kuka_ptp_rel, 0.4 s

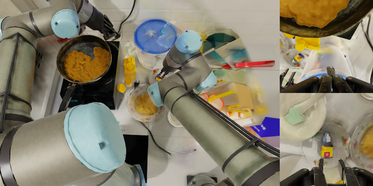R joints -60 -104 -112 -43 95 -23, 550 -40 115, 12 17 -98, -82 58 0, 31. L joints -69 -111 -83 -81 58 97, 672 187 246, 14 -52 -84, 96 27 -1, 0. Camera 189 41 841, 32 4 -95, 5 -100 -3

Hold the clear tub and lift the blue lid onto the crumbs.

R: PTP_REL {A1 -0.71, A2 4.39, A3 10.07, A4 -15.27, A5 -0.24, A6 0.92}
R: GRIP(32.2)
L: PTP_REL {A1 -3.61, A2 -5.60, A3 -2.73, A4 8.40, A5 -1.30, A6 0.20}
L: GRIP(0.0)
